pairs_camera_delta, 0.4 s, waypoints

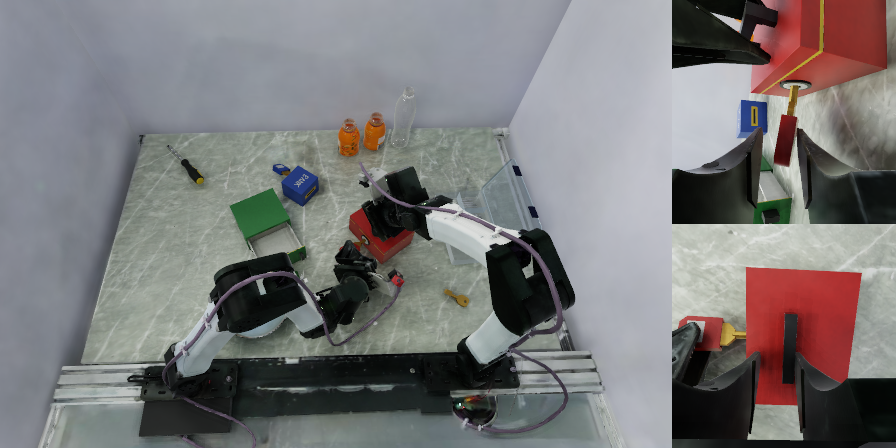R 110 7 1010, -39 0 92, 76 -56 32, 30. L 41 65 1011, 33 -70 63, 29 71 64, 31. Camera 952, 0 -52 -85

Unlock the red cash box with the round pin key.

R: position x=-9 y=-16 z=-13 rotation rx=+1.9 ry=-1.2 rz=+0.0 grip=+1 | L: position x=-38 y=+18 z=-37 rotation rx=-11.2 ry=+5.9 rz=-2.7 grip=-1
